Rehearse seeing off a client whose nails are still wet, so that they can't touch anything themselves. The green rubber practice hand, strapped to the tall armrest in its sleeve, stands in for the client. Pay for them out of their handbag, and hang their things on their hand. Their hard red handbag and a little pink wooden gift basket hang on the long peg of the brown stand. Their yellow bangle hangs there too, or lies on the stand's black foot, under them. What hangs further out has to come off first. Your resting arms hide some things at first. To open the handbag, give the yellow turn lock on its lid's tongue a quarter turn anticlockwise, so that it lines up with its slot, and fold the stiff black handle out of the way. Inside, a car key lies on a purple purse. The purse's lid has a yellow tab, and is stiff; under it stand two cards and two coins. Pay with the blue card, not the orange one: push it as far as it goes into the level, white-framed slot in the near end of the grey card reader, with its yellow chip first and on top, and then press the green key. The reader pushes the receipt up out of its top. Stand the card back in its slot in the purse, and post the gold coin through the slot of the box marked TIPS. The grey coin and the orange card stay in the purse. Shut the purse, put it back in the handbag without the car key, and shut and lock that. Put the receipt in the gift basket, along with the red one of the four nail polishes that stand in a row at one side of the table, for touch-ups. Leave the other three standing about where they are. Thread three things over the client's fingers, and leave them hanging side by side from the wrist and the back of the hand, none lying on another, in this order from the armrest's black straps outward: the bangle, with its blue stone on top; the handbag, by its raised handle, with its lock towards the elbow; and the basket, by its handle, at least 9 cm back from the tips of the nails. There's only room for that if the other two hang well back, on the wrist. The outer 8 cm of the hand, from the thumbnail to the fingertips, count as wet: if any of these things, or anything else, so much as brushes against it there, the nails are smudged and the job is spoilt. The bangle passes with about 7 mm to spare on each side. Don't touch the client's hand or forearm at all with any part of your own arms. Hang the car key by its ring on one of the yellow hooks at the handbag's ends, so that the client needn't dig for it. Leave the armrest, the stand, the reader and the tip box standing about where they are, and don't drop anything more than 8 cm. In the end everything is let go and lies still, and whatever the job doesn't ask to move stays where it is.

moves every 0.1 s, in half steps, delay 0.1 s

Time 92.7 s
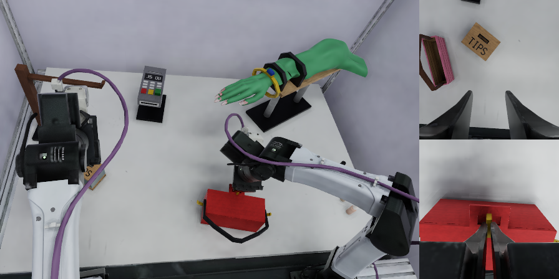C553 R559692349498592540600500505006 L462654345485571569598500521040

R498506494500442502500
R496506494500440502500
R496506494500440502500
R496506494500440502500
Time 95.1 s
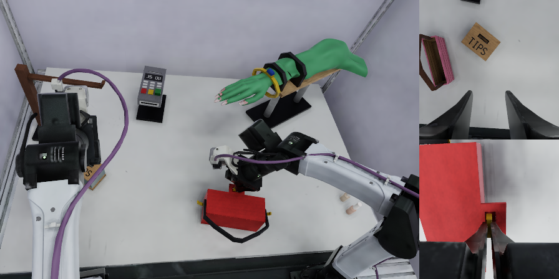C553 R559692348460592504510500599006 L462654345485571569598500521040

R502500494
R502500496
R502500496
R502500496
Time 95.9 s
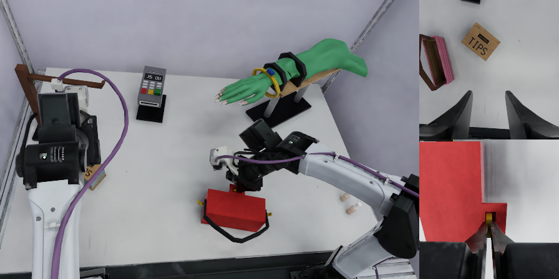C553 R559692347460592503507500600006 L462654345485571569598500521040

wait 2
R500500498498500500535
R500500498498500500535
R498500500500500502527
R492496504
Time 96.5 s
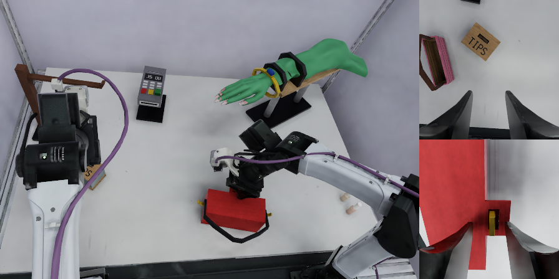C553 R560693346462593501507502600040 L462654345485571569598500521040

R490496506
R490496506
R492496506
R492472506 L530506499498502500500
R494450504 L558512499496506500500
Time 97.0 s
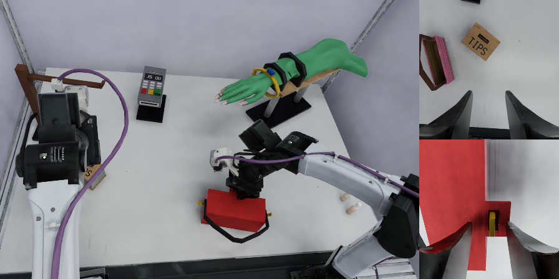C553 R560693346461592501507502600040 L463654345485571569598500521040

R496444504 L566514497494506498500
R518448507502506504500 L568520491492502498500
R544464506500510502500 L563530485488496499500
R566472505498514500500 L571536482484496501500
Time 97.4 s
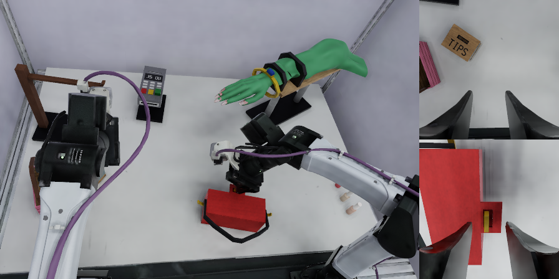C553 R559687349459591503509500600040 L476653346491571570599499513040

R558476499500512500500 L555534483484496501500
R566480495500512502500 L549540484482492501500
R576486496498512502500 L551540485482492503500
R590484500498514502500 L567540487482494503500
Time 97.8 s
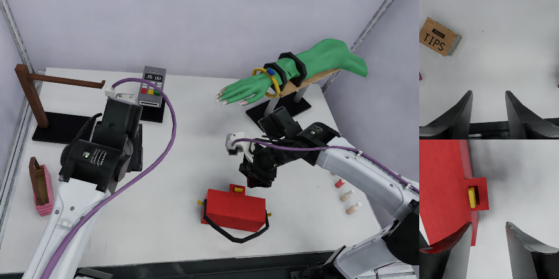C553 R568683351457590508518500598040 L487656344495574567600499509040

R574484502500512502500 L555532487486496503500
R572484498500510502500 L550528492488492503500
R572486496498510502500 L552522493490492504500
R582486498498512504500 L566522497488494505500
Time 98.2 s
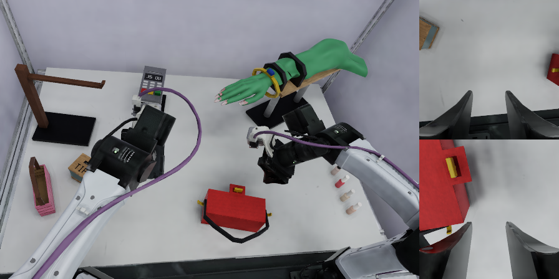C553 R578680354455588514527499596040 L499661342497579562600499506040

R570488497498510502500 L554516497490496504500
R568488495498508502495 L552514499492494504500
R568488493498508502495 L552512499492494504500
R578486496496510504500 L568514501492496504500
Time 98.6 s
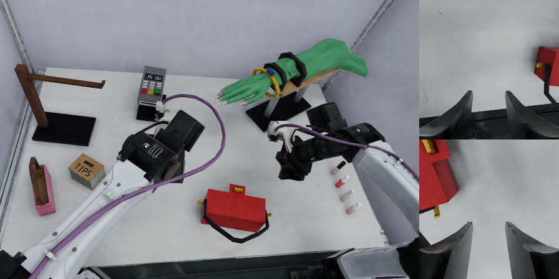C553 R588677357454587519535498594037 L509664342499582558600499503040

R566488493498510504500 L556514501492496504500
R564486493498508504500 L552518497492496504505
R562482493498508506500 L554516495492496504505
R572478496498510506500 L570514497492500504500
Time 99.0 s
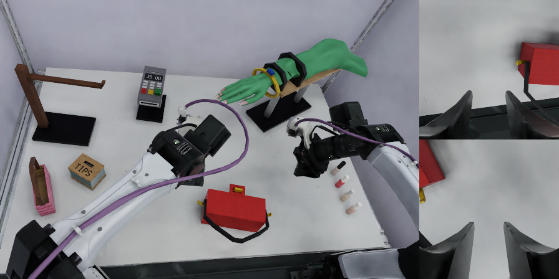C553 R600675359454586523544499590035 L522667342501584554600498500044

R560478497500508504500 L556514497494500504500
R546472498502504506500 L554518497492498506500
R538472500504502506500 L554520497492498506500
R544470502502504506500 L572520498492500504500
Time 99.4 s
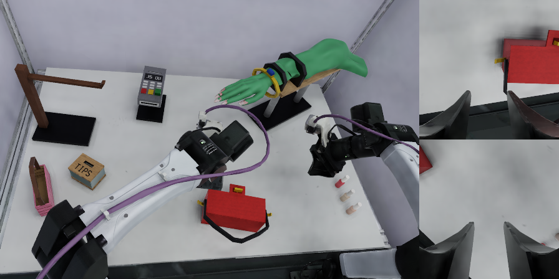C553 R610674361454585527551501586035 L533670342503586550600498497044

R538476500502504504500 L556520497492500506500
R518484495 L552528501492500506500
R500494492498494504500 L552532507490500506500
R492496490496494504500 L567538511490502504500
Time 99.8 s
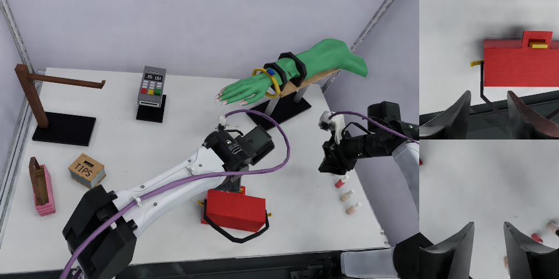C553 R616671362455584531555499584035 L544673343504588548600498495044

R494496492496494502500 L552534505490502506500
R496496492 L550540506490504504500
R496496492 L547538510492502502500
R496496494 L549536516492502502500
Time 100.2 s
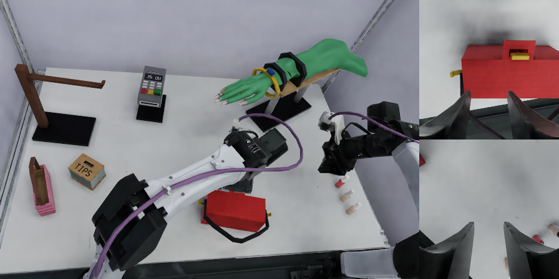C553 R616671362454584530554500584035 L552679344503590544600500493044

R498496496 L547538516492502502500
L536530508494502502500
L524526505496502502523
L518520505498502500523
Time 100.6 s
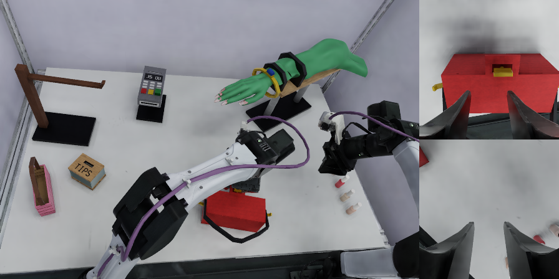C553 R616671361453584528553501585035 L558684347503591542600501492047

L518520507498502500517
L516522507
L514522507
L512520507
